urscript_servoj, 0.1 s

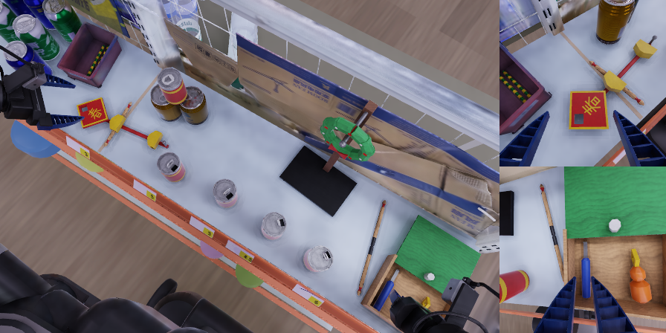R joints 14 -98 -17 -136 -88 56 -40, 321 -275 67, 36 23 -90, -6 -96 -26, 20. L joints 73 117 13 -59 26 -69 33, 319 568 66, 57 -43 -70, -61 -79 -1, 84. Camera 201 4 843, 25 15 -96, 52 -85 0
servoj([0.2411, -1.7148, -0.2958, -2.3779, -1.5310, 0.9782, -0.6908]) # right
rq_move(205) # right
servoj([1.2715, 2.0355, 0.2232, -1.0234, 0.4595, -1.2024, 0.5833]) # left
rq_move(45) # left

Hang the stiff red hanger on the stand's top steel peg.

rq_move(206) # right
servoj([1.2670, 2.0477, 0.2172, -1.0059, 0.4380, -1.2086, 0.5557]) # left
rq_move(42) # left
